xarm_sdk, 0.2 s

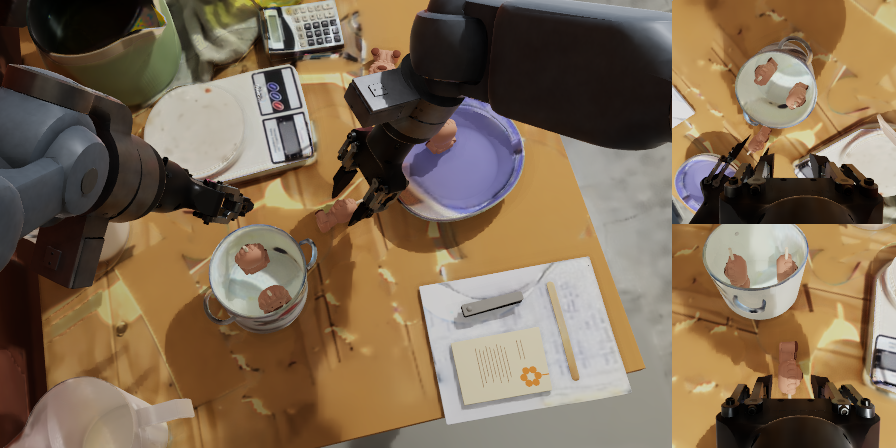R 465 69 19, -24 44 -87, 87 49 0, 42. L 418 179 164, 26 -25 -93, 41 90 -13, 40. Camera 141 -4 855, 34 9 -94, 2 -100 -9
right.set_servo_cartesian([464.5, 68.7, 18.5, 179.7, -29.8, 119.4])
right.set_gripper_position(348)
left.set_servo_cartesian([418.4, 178.5, 163.6, -172.0, 20.0, 158.6])
left.set_gripper_position(326)

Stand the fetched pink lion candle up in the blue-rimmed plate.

right.set_servo_cartesian([462.4, 69.1, 18.7, 180.2, -30.0, 119.6])
right.set_gripper_position(155)
left.set_gripper_position(334)
